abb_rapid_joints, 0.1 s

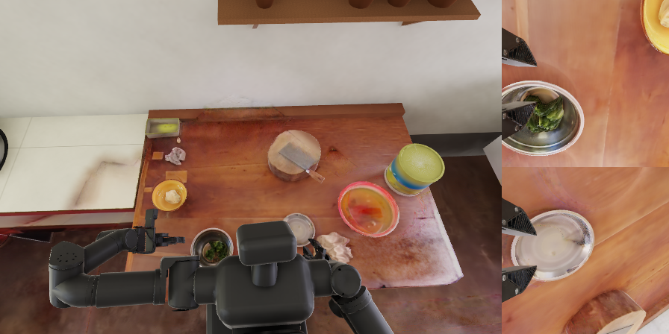R joints 70 -27 -3 -139 33 15 6, 211 -250 121, 73 17 -67, 64 -53 56, 38. L joints -12 108 -55 -123 110 26 -7, 238 343 156, 19 -46 -87, -6 -89 45, 46. Camera -106 47 1472, 47 -3 -88, -4 -100 1
T_ROB_R: MoveAbsJ [70.5,-27.0,-3.2,-139.2,32.9,15.0,6.4], vmax, fine, tool0;
T_ROB_R: g_MoveTo 38.1;
T_ROB_L: MoveAbsJ [-11.9,107.8,-55.0,-122.7,109.7,25.7,-7.2], vmax, fine, tool0;
T_ROB_L: g_MoveTo 45.8;

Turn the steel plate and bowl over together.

T_ROB_R: MoveAbsJ [70.0,-28.7,1.0,-136.4,41.9,15.7,4.0], vmax, fine, tool0;
T_ROB_R: g_MoveTo 27.1;
T_ROB_L: MoveAbsJ [-10.8,106.5,-56.4,-121.6,109.4,25.4,-9.2], vmax, fine, tool0;
T_ROB_L: g_MoveTo 40.6;
